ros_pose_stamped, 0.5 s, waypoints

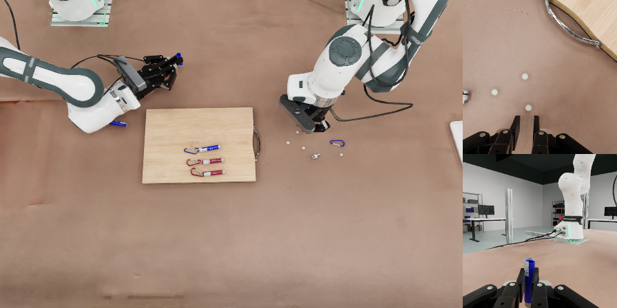R 256 -145 88, -64 77 0, 77 64 0, 13. L 447 239 39, 6 -8 -99, -77 -64 1, 20. Camera 872 23 1030, -32 0 -95, -1 100 0
right_pose: {position: {x: 0.2564, y: -0.1452, z: 0.0877}, orientation: {x: -0.303, y: -0.639, z: -0.300, w: 0.641}}
right_gripper: {position: 0.0127}
left_pose: {position: {x: 0.4466, y: 0.2389, z: 0.0391}, orientation: {x: 0.905, y: -0.423, z: 0.045, w: 0.026}}
left_gripper: {position: 0.0202}

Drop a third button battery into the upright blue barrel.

right_pose: {position: {x: 0.2563, y: -0.1452, z: 0.0877}, orientation: {x: -0.304, y: -0.638, z: -0.300, w: 0.641}}
right_gripper: {position: 0.0000}
left_pose: {position: {x: 0.4434, y: 0.2399, z: 0.0114}, orientation: {x: 0.903, y: -0.427, z: 0.044, w: 0.024}}
left_gripper: {position: 0.0196}
